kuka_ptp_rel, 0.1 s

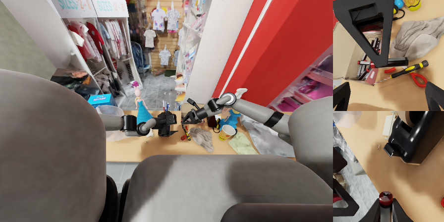R joints -26 58 -36 -120 96 60 -6, 392 -43 159, -6 79 -60, 43 -53 -73, 11. L joints -61 63 -96 -119 15 -13 -2, 367 10 175, 30 -84 -46, -89 -8 -45, 75. Torso joints 707. Base. Camera 61 60 592, 70 0 -72, 0 -100 0

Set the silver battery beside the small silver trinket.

R: GRIP(9.0)
L: PTP_REL {A1 0.23, A2 -0.59, A3 0.11, A4 0.06, A5 0.00, A6 0.65, A7 0.00}
L: GRIP(76.1)
